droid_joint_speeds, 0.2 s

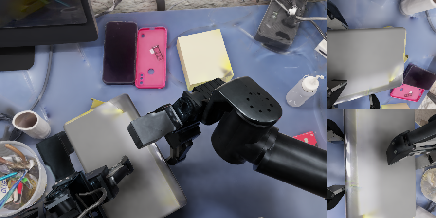R joints -25 -28 62 -104 24 32 72, 314 2 45, -18 41 -90, 91 41 0, 81. L joints 17 45 -36 -133 88 12 63, 260 116 69, 47 -17 -87, 26 -91 32, 91. Camera 153 4 860, 28 -2 -96, -7 -100 0

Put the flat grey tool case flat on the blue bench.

[0.00, 0.02, 0.01, -0.14, 0.06, 0.17, 0.08, 0.25, -0.06, -0.16, 0.02, -0.04, -0.01, 0.11, 0.18, 0.16]
